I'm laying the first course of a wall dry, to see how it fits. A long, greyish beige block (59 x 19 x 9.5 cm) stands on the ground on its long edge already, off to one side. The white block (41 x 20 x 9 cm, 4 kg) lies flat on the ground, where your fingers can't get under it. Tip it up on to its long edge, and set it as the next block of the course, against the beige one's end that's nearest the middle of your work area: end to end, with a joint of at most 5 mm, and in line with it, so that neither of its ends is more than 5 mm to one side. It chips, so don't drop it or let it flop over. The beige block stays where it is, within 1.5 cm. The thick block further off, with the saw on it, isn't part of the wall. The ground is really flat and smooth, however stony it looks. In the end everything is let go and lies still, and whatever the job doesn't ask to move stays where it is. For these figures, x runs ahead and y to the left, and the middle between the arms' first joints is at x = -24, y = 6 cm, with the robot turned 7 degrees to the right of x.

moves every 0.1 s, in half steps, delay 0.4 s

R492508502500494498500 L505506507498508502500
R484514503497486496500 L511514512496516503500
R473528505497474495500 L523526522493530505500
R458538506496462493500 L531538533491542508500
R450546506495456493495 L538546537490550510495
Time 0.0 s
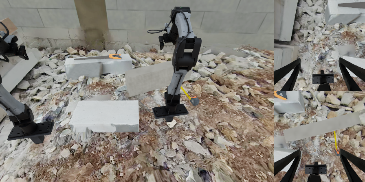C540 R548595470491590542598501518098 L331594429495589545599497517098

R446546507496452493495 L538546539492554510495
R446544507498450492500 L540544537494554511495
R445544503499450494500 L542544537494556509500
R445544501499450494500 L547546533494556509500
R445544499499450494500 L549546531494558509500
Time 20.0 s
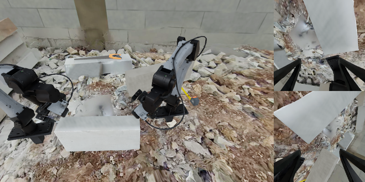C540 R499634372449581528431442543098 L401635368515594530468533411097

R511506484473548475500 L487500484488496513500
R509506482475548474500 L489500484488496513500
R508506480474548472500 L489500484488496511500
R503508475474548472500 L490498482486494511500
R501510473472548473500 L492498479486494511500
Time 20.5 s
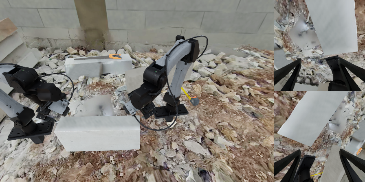C540 R497632370465590526443458570098 L402634368514595528470531410097

R496514468473548475500 L499500476482490512500
R493516465473548475500 L502502471478486513500
R486518460471548475500 L513504463472478514500
R482518459471548475500 L522506455466472513500
R494514469477534478500 L513506461472478512500
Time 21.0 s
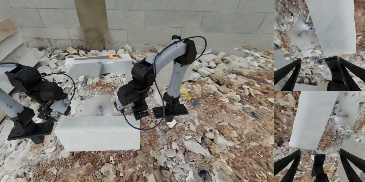C540 R492632367481596519463476590098 L403634367513596526472529409097

R498516470482526481500 L510508459472478512500
R503516473485518485500 L508506460473478509500
R499516476487516486500 L514506458473478509500
R498516480489514488500 L511506461475480509500
R498514480489512488500 L507504464477482509500
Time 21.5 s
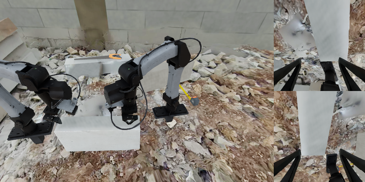C540 R486634362493599508488491599098 L409635364507598518483519403097

R498514482492508489500 L506504466479484508500
R501514484492506489500 L504504469479486508500
R501514485494506491500 L504504469480486510500
R501514485494504491500 L506504468482488510500
R503512485494504491500 L502502471484490509500
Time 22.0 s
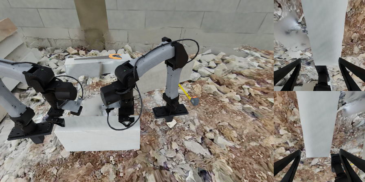C540 R485635359497600503495497600098 L412636361505599510493510401097

R504512487494504491500 L495500474485494509500
R506510491495504493500 L491498477487496509500
R506508491496502493500 L490498480487498509500
R509508492496502493500 L490498480489498508500
R509508492496502493500 L490498482489498508500
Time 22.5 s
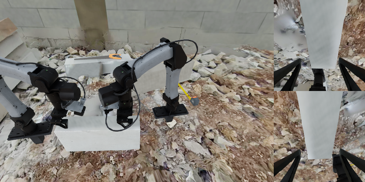C540 R484636358498600502497498600098 L415637359503600505500505400097

R509508492496502493500 L491498484491498508500
R507506496499502494500 L489500488493500507500
R506504499 L488500492497500507500
R504500501 L491500498
L494500501
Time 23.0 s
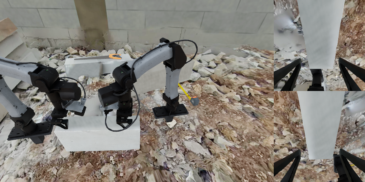C540 R484637357499600500498500600098 L416637357503600502501502400097

hold
hold
hold
hold
hold
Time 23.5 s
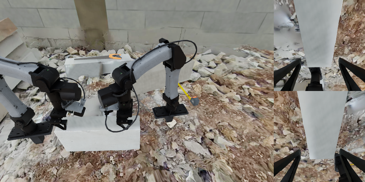C540 R484637357501600500499501600098 L414637356500600500502500400097

hold
R500504502 L502504502
R501508504500498500500 L504508501
R504518507 L505518503
R504528511502496500500 L507528503
R504538511 L505538503
R502540508 L502544502
R499542504 L502546502
R497544505 L505546503
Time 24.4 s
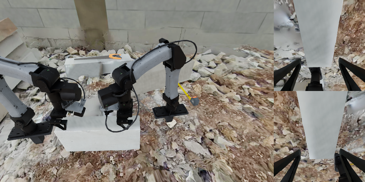C540 R485638357502600500499500600098 L414638356500600500502500400097

R496546503 L507546503
R496544503 L507544503
R496536503 L507534503
R496532503 L507530503
R496528503 L505526503
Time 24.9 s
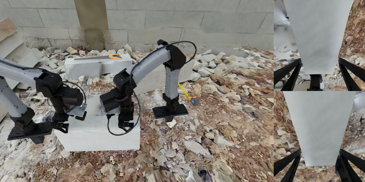C540 R486645358503600501498500600098 L414644356498600500502500400097

R499530504 L502528502
R501532504 L500528502
R501532504 L500528502
R501532504 L500530502
R501526504 L498524502
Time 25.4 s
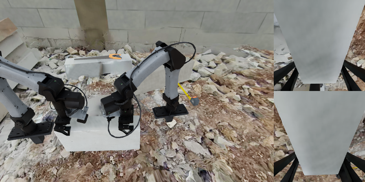C540 R485649358502600500498500600098 L415649356499600500502500400097

R501518504 L500518502
R503514504 L500512502
R503512505 L498510502
R503514505 L496510503
R503512505 L496510503
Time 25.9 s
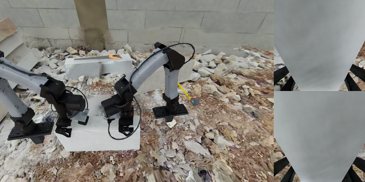C540 R485653358502600500498500600098 L415653356499600500502500400097

R503510504 L496508503
R500506502 L498506502
L500504502
hold
hold
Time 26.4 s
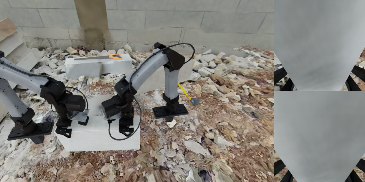C540 R485654358502600500498500600098 L415653356500600500502500400097

hold
hold
R500500502502500498460 L498500500500500500460
R500500502502500498460 L498500500500500500460
R502498500500500498460 L498500500500500500460
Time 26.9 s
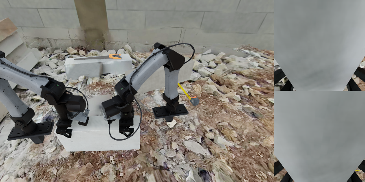C540 R485654358501600500497500600098 L415654356500600500502500400097

R502500500500500498460 L498500500500500500460
R502498500500500498460 L498500500500500500460
R495484495496500503490 L506488499499500496490
R488470490493500507490 L516476497498500490490
R481456485490500512490 L522462498497500486490
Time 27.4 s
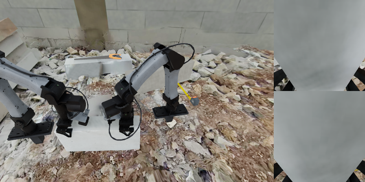C540 R485654359501600501497499600092 L415654357500600500502500400092

R474440483489500516490 L532450496498500480490
R469428480486500521490 L538440497497500476490
R463416477484500523490 L544430497498500472490
R462404475483500526490 L548420497498500470490
R460390475481500528490 L550408496498500468490
R459386478481500530490 L548404497498500468490
R455386480481500530490 L545400499498500470490
R451390487482498532490 L538402505498500470490
R446392494482498534490 L534404509498498470490
R442394503483496536490 L530408519498498470490
R441396512483496536490 L529412523498498470490
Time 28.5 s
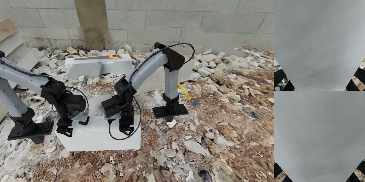C540 R486653359503600501497499600092 L416653357500600500502500400092

R439396520485494536490 L529414531500496469490
R438396527485492538490 L529418535502496467490
R438396535487492537490 L528424539502494467490
R437398541487490539490 L525428544504494467490
R434398548489490539490 L524430550504494467490
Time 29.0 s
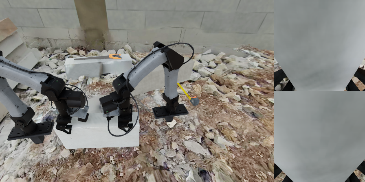C540 R484652363505600501496499600092 L413651360499600500503500400092

R433398554490488541490 L525430554506492466490
R430398561492488540490 L524430560508492466490
R429398565494488542490 L523432565508492468490
R428396567496488542490 L522432569510492467490
R426396572496488542490 L518432572512492467490
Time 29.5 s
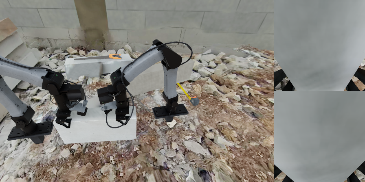C540 R480652375505600501492500600092 L409650368497600499508499400092

R423394576498488541490 L517432574512492469490
R420396581500488541490 L516432578515492471490
R421400585502488540490 L514432583515492473490
R419402587504488540490 L515432585517492472490
R420402589506488540490 L515430589517492474490
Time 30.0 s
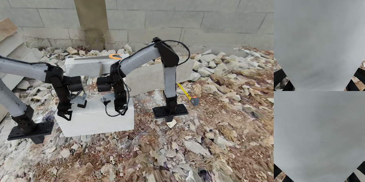C540 R476651391505600501486500599092 L406650380498600499514499401092

R423402593507488537490 L518430592520490476490
R429400596509488537490 L521428596520490476490
R434398599509488535490 L526426599520490478490
R438394600511488535490 L528426602522492477490
R441392601513488534490 L529424604522492477490
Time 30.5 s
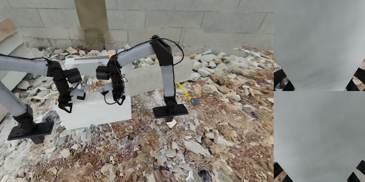C540 R470650409502600501479500598092 L401650393500600500521500402092

R444390597513490534490 L528422602524492477490
R444388597515490536490 L528422602524492479490
R445384592515490536490 L528420600524492479490
R445382592517490535490 L528418600526494478490
R446378588517490535490 L525416597527494480490
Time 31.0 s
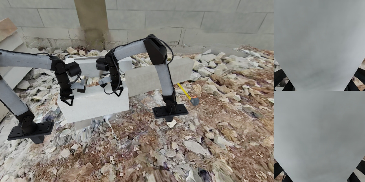C540 R465649427502600501471500596092 L397650407500600500528500404092

R447376584517492535490 L525414595527494480490
R450374579519492535490 L528412590527494480490
R454374576519492535490 L530412588527494480490
R459372569519494535490 L533410585529496480490
R462372567519494535490 L535410583529496480490
